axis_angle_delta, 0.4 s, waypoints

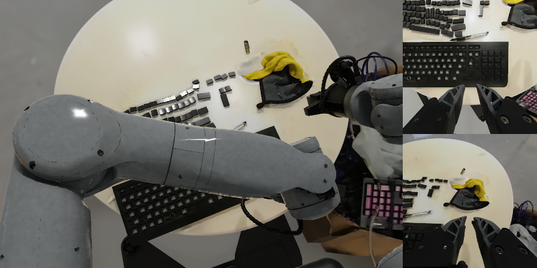R 378 -337 112, 57 5 -82, 9 -100 0, 17. L 238 -142 91, 24 2 -97, 9 -100 0, 22. Camera 105 24 798, 36 -11 -93, -30 -96 0

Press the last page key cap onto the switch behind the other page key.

done
